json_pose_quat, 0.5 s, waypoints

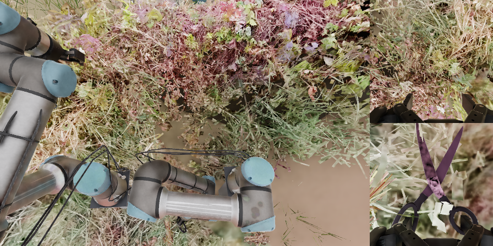R -102 -37 265, -2 3 -100, 76 -65 -3, 88. L 378 378 1091, 47 2 -88, -2 100 2, 88. Camera -190 -21 1624, 49 -3 -87, -5 -100 1
{"right": {"position": [-0.102, -0.037, 0.265], "rotation": [0.017, -0.909, -0.416, 0.004], "gripper": 0.088}, "left": {"position": [0.378, 0.378, 1.091], "rotation": [0.240, -0.007, 0.971, 0.010], "gripper": 0.088}}

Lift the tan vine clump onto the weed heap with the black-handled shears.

{"right": {"position": [-0.102, -0.036, 0.253], "rotation": [0.018, -0.909, -0.417, 0.003]}}
